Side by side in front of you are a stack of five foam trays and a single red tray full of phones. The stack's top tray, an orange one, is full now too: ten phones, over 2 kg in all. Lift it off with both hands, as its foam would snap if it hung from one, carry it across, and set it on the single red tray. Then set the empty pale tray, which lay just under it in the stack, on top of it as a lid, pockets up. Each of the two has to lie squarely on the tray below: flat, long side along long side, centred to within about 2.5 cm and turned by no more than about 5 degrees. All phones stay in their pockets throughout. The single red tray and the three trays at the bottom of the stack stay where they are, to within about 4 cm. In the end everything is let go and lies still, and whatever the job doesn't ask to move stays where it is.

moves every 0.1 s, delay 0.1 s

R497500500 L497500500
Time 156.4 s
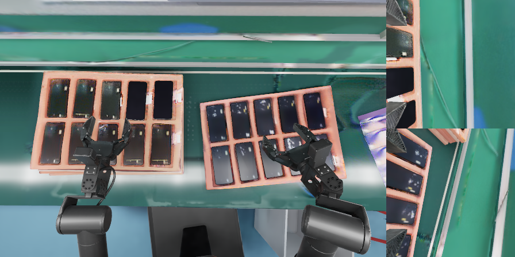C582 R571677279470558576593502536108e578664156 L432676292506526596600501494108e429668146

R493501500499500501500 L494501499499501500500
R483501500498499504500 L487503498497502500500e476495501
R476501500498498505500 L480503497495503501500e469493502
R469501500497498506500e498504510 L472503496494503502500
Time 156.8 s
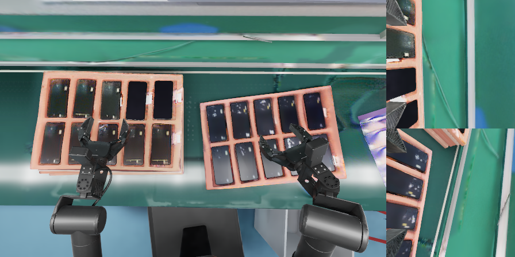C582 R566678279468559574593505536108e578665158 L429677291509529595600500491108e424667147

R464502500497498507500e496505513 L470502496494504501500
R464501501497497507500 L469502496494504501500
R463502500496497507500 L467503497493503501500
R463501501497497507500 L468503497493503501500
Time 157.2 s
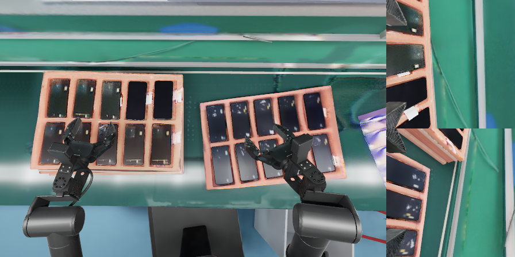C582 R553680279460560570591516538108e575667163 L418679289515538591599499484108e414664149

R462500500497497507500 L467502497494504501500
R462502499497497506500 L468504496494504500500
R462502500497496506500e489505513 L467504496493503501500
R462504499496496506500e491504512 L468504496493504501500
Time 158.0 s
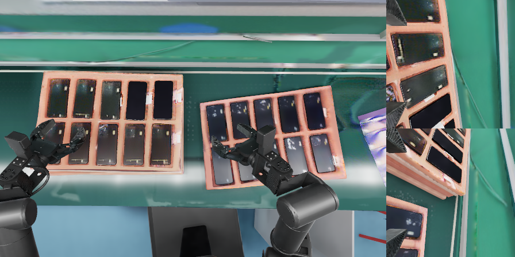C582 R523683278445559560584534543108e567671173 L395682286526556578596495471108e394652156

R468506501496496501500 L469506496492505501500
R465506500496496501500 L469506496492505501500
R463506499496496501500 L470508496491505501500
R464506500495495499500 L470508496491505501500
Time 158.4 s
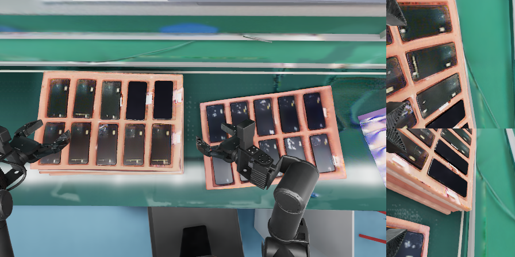C582 R509685279442562553581538545108e567671181 L383685284532565569593492465108e384643161

R463506498495495498500e496499528 L470508496491506501500
R465508500495495496500 L470510495490506500500
R464510499494494495500 L469511495489506500500
R465510500494494493500e488494537 L472512496488507501500
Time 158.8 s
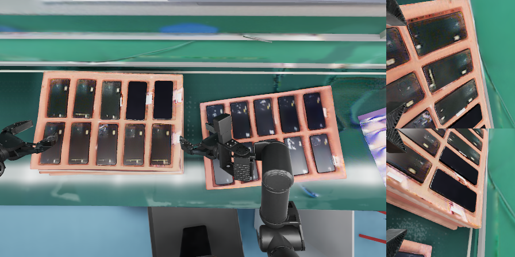C582 R495689278442568545580538546108e563671192 L372689282538574556589486457108e376633169

R471510500495495492500 L475511497489507501500
R478508500496496493500 L482508499492505501500
R482507499495496493500e499491528 L486508500492504501500
R486508500495496493500e508489529 L490508500492505500500
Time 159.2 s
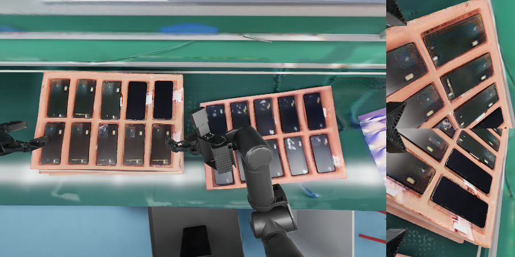C582 R485693278447577536581533548108e558669203 L363694280542582540585480452108e374627180

R492510501497497492500 L493507502494504500500
R492507500497498494500 L493505502495503500500
R493504499498498496500e510491518 L496503501497502500500
R495504500499499497500e516491516 L497503502498501500500
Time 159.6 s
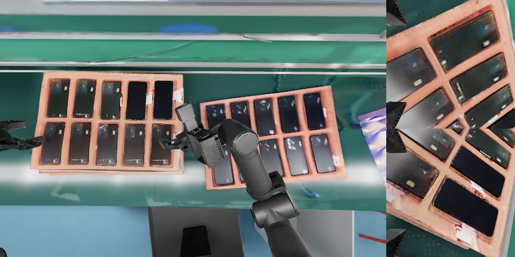C582 R481696278453584529582529549108e559665213 L360697280543585530582476449108e376627190

R500506501499499497500 L498505500498501500500
R498506499499499498500 L499506500498501500500
R498506500499499498500 L499505500498501500500
R497504500e514491513 L499504500
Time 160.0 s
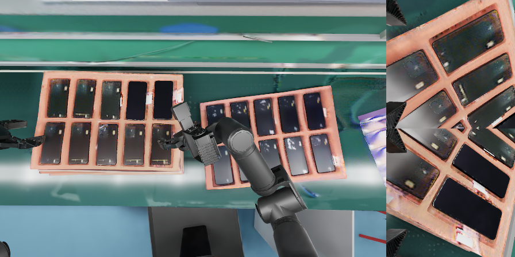C582 R481698278456585528583526550108e563663216 L359699279544586527582475448108e377627193

R498502500e519489514 L499503500
R503503501 L499503500
hold
Re504497504
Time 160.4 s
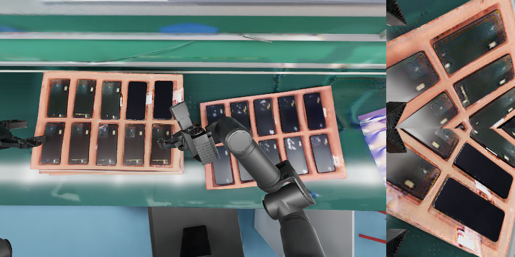C582 R480700278456586527583526550108e567661219 L359700280544586526582474448108e378627194

Re503497504
hold
hold
hold
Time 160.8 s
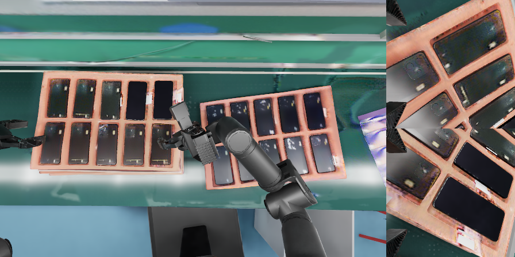C582 R480700278457586527583526550108e568660220 L359700280544586526582474448108e377626194

hold
Le494486501
Le490472502
L495500496e490466504
L494500496e493474505
L486495500501499503500
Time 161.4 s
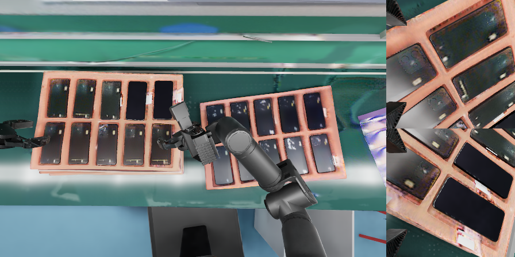C582 R480700278457586527583526550108e568660220 L363702279547585523579471446108e375620195

L479489504503497504500
L486485510505496501500
L492489507504497500500
L495495503
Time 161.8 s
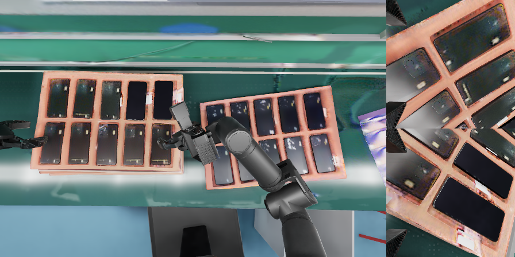C582 R480700278456586527583526550108e568660220 L360700279544586525581473447108e374617195

L498500499
hold
hold
hold
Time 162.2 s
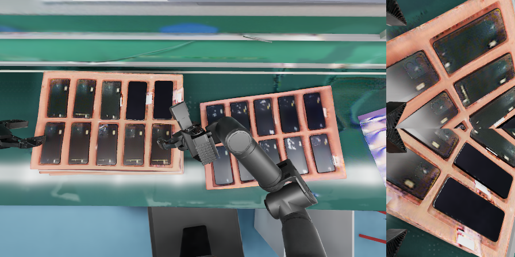C582 R480700278456586527583526550108e568660220 L359700279544586526581474448108e374616195

hold
R498502500 L500503501
R496505500 L501506502
R495514500e504497503 L502515502
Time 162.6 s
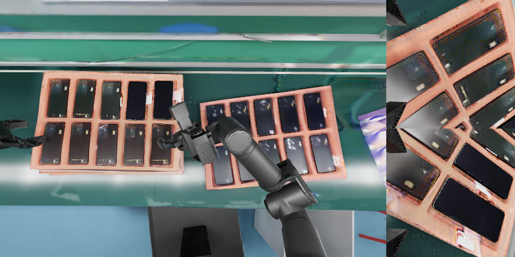C582 R480700278456586527582526550108e568660220 L359700280544586526581474448108e374617196

R496522500e506497502 L502522501
R501523501 L502523498
R501519500 L501520498
R498513499 L503513498
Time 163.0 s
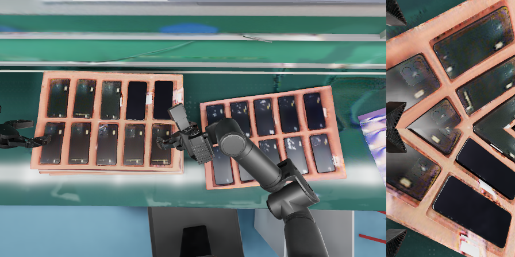C582 R478707278456585527582526550108e569660220 L359707281544586526581474447108e376620198

R496509498 L507509499
R492504498 L510504500
R491502498e499497506 L511502500500502499500
R491499499499500501500e501495507 L510499502
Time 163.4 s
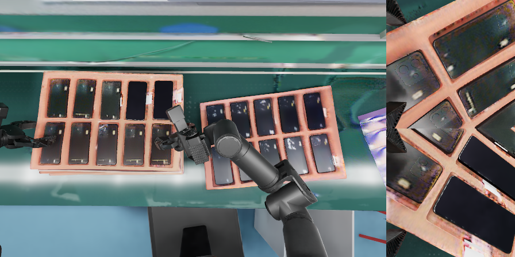C582 R476710278457586527583526550108e568660220 L362710280544586526581474447108e377621198

R489495498499499503500 L511499503500502498500
R487493497500499504500 L513497504501502497500
R485491497500498504500 L515495506502502497500
R483488497500498505500 L517494507502503496500
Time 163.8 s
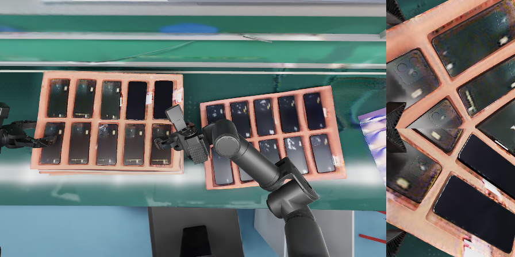C582 R476710278457586527583525550108e569659221 L362710280544586526581475447109e377621198

R481486496500498505500 L520492508502504495500
R480484495499498505500 L522491509502504495500
R478482494499498506500e498495508 L524489510502504495500
R477480493499497507500e500494508 L525487511502504495500
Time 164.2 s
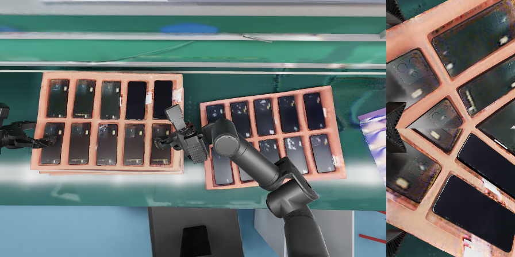C582 R476710279458586528583525549108e569659222 L362710280544586526581474448109e376621197

R477478491500496506500 L528485512503505494500
R476474491500496507500 L529481513504506494500
R476471490499496507500 L531478513504506493500
R477469490499496507500 L531475514503505493500
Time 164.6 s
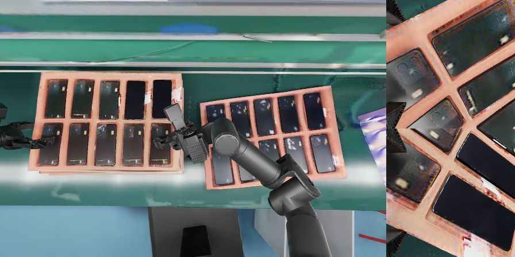C582 R475706279457586527583526549108e570657224 L361707279543587525581475448109e375619196

R477468491500497507500 L531474514503505493500
R477470491500497507500 L531475514504506493500
R477472491499496506500e498493510 L531477513504506493500
R477477491499496506500e498494509 L531482512503505492500
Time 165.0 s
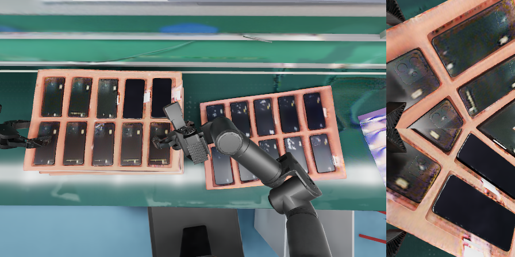C582 R475702279457586527583526549108e570656225 L361702279542587525582475448109e374617194

R478482491500496506500 L532486513503506492500
R479485490499497506500 L533488513503506492500
R479484490499497507500 L532489513503506492500
R479484489499496507500 L532490512503506493500
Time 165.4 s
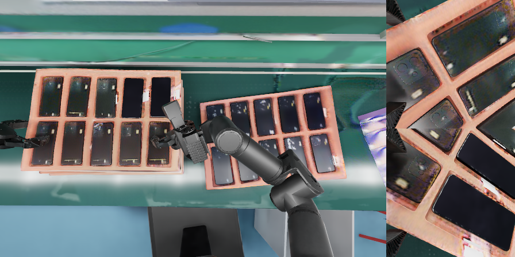C582 R475700279458586527583525549108e570655227 L361701279543587525582475448109e374616194

R479485489499496507500 L532490513503506493500
R478485490499496506500 L532490513503506493500
R478485490499496506500 L532490512503506493500
R478484490499496506500 L532491512503506493500
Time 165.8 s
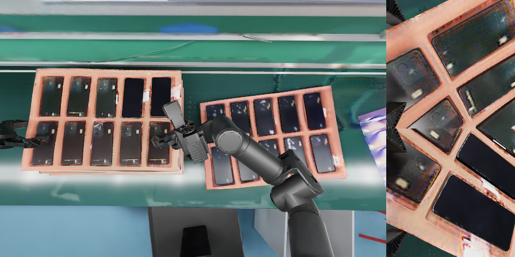C582 R475700279457586527583525549108e571655227 L361701280543587525582475448109e374616194

R478485489499496507500 L532491512503506493500
R478485489499497507500 L531491512503506493500
R479482488499496507500 L535488512503506493500
R481479488499496507500 L538485511503506492500
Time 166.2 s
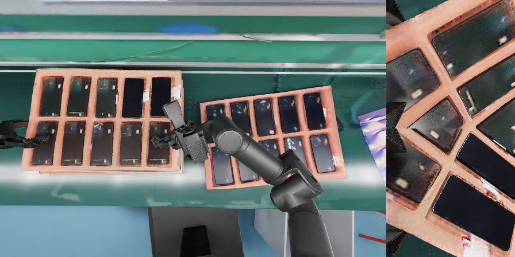C582 R475700279457586527583526549108e571655226 L361701279543587525582475448109e373615193

R490477488499496506500 L548482510503506492500
R498476488499496506500 L556481509503506492500
R508479489499496507500 L566482507503507491500
R512482488499495507500 L571485505503506491500
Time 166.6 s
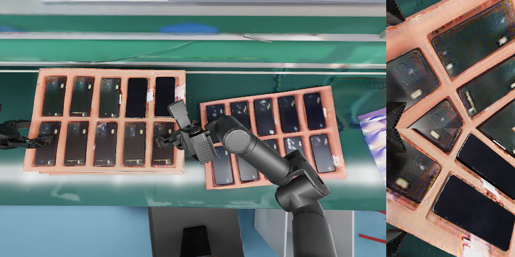C582 R481697279457586527583525550108e575654226 L367698279542587526582475449109e372614190

R514484487499495507500 L573486504503506491500
R498485487499496507500 L558486505503507492500
R499486486499496507500 L558487504503506492500
R505485485498495507500 L565487503502505491500
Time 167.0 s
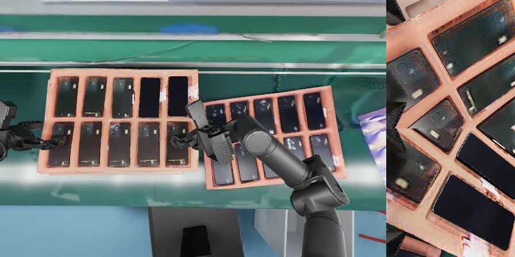C582 R493697278457586527582526551108e587651222 L379697278541587527583476450109e370611186

R514487488498496506500 L575487501502506490500
R514487488499496507500 L574486501502506491500
R513487486499495507500 L574486499502506491500
R513487487499496507500 L574486499502506491500
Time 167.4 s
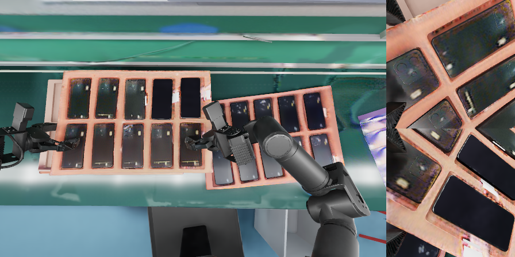C582 R506697277457586527582525551108e596648218 L392697276542587527583476450109e370611184

R512487488499496507500 L574486498502506491500
R513488488499496507500 L574485497502506490500
R512488488499496507500 L574485496502505490500
R512488489499496507500 L574485496501505491500
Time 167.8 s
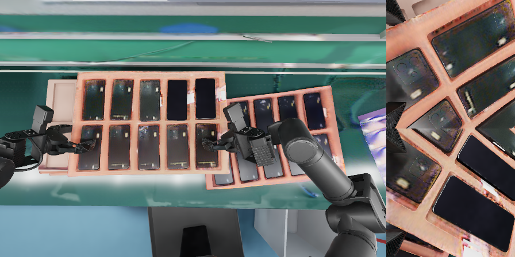C582 R520696276456586527582526552108e606643211 L406697275542587528584476451109e370611184

R513488489499496507500 L575485495501505491500
R513488490499496507500 L575485496502506490500
R512489489499496507500 L574485495501506490500
R513489489499497507500 L575485493501505491500
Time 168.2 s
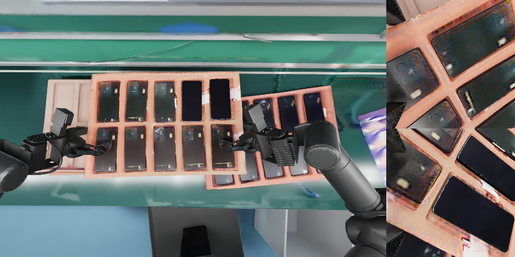C582 R536696276455586526581526553108e615635203 L422698273541587528584476452109e371613185

R512489489499497506500 L573484493501505490500
R511488491499497507500e517477484 L572484492501505490500
R511488492500496507500e516475483 L571484492501504491500
R512489492500496506500 L572483491500504491500
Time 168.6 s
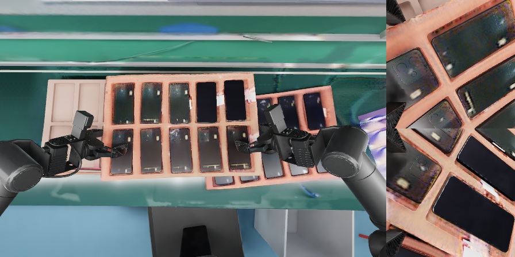C582 R549696275455586526580526554108e621628197 L435698271541587529585476453109e372616188

R512490491500496507500 L571483491500504491500
R512490490500496507500 L571484489500505491500
R511490490499497507500 L569484489500505490500
R511490492499496507500 L569484488500504491500
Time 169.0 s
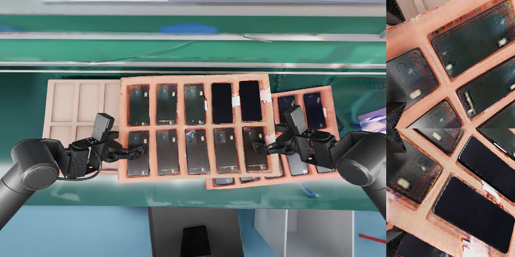C582 R563696274456586525580525555108e626620190 L449697269540587529585476453109e375621193

R513490492500496507500 L571484488500504491500
R511491492500497507500 L569484487500504491500
R510491492499496507500 L567484486499504491500
R511491493500495507500 L568484486499504491500
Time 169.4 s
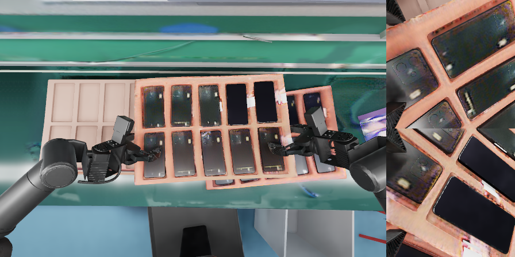C582 R579696272455586524579525556108e627618183 L465698267540587530586476455109e380628199

R510490495500496507500 L566483486500504491500
R509491494500496507500 L565483485500505491500
R511491495501495507500 L566484485499505492500
R510491495500495507500 L565484484499504492500
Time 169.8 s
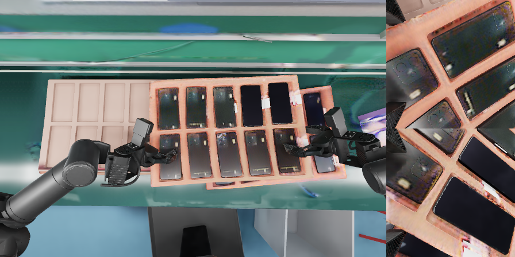C582 R592696272455586524578525557108e627617179 L478698266540586531586476455109e386633204

R509491496500495507500 L564483485499504492500
R509490497501495507500 L563483485499504492500
R510490497501495506500 L563484484499504492500
R509491497500494507500 L562484485499504492500
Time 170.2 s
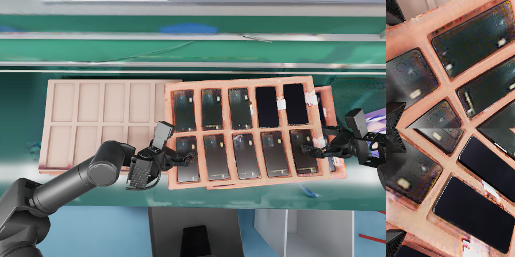C582 R608696271456586524578524557108e628615176 L495698263540586531586476456109e396640211

R510491497500494507500 L562484485499504492500
R510491498501494506500 L561483485499504492500
R510490499501494506500 L560483485499504493500
R510490500500494506500 L560483485499504493500
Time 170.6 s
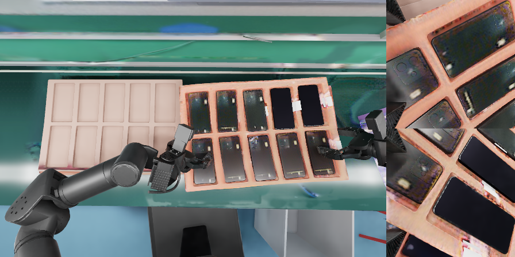C582 R621697270455586523578525558108e628614177 L507698261540586531587476456109e405644216

R511490501501495506500 L560483485500504492500
R509498500501495506500e500501510 L558489485500503493500
R508506500501494506500 L557496485499503493500
R503506502501494506500 L552498485499504493500
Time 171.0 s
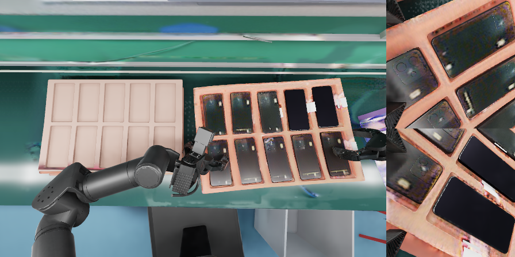C582 R635698269455586523578524558108e628613180 L521699260539586532587476457109e416648219

R493513503501495506500 L542504488499504492500
R486521504501496507500 L536511489500504492500
R484527503501496507500 L535516488499504492500
R483512503501496506500 L534501487499504492500
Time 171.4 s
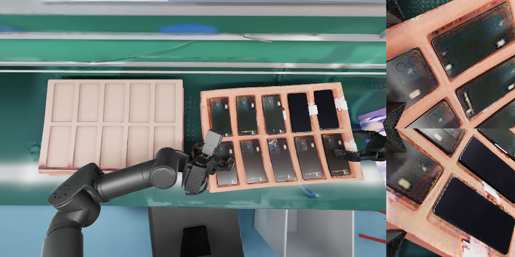C582 R641709268455586523577525559108e628613187 L527710259539586532587476457109e422652219

R480511506501496506500 L532498488499504492500
R479517509503496506500 L532503492500503491500
R477519506502496507500 L530505489499503492500
R475513506502496507500 L529499490499504492500e509501502
